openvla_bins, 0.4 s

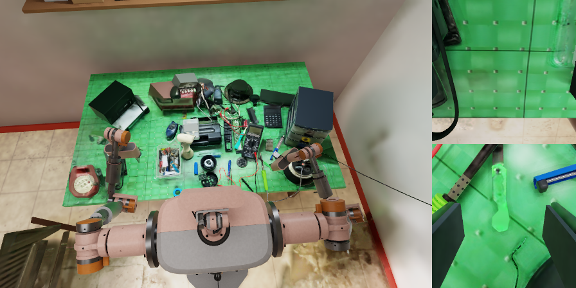R 329 104 1376, -23 20 95, 73 -61 30, 46. L -454 88 1296, 1 46 89, 100 -7 3, 78. Camera 1353, 0 -47 -88

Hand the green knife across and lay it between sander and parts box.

127 145 159 127 127 129 127 128 128 128 128 128 128 255
